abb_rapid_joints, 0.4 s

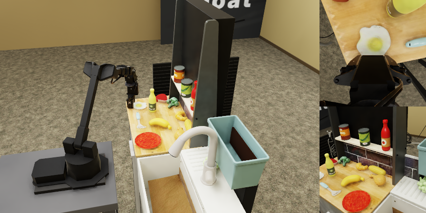R joints 64 43 -20 2 68 77, 189 391 14, 0 1 -100, -22 -98 0, 50. Camera 126 -692 661, 15 84 -53, 98 -18 -1
MoveAbsJ [64.0,43.0,-20.5,1.6,68.2,77.1], vmax, fine, tool0;
g_MoveTo 49.9;

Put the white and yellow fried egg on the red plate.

MoveAbsJ [63.1,43.0,-20.3,1.6,68.0,76.7], vmax, fine, tool0;
g_MoveTo 42.1;
